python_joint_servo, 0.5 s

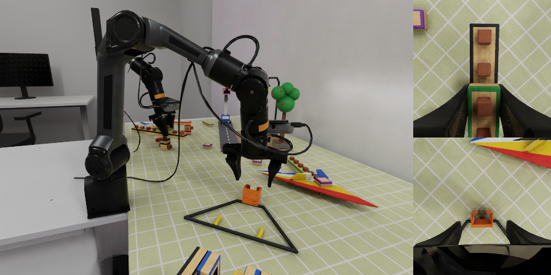R joints -28 100 -68 18 58 -82, 321 -414 71, 17 16 -97, 69 -72 0, 70. L joints -52 90 -58 1 45 -9, 205 23 84, 19 -18 -96, -73 -68 -2, 31. Camera 32 -842 319, 35 89 -28, 93 -36 1
right.servo_j([-0.495, 1.747, -1.179, 0.313, 1.007, -1.433])
right.gripper.move(0.070)
left.servo_j([-0.915, 1.579, -1.013, 0.025, 0.780, -0.158])
left.gripper.move(0.031)

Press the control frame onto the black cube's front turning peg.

left.servo_j([-0.854, 1.582, -1.004, -0.007, 0.772, -0.081])
left.gripper.move(0.000)
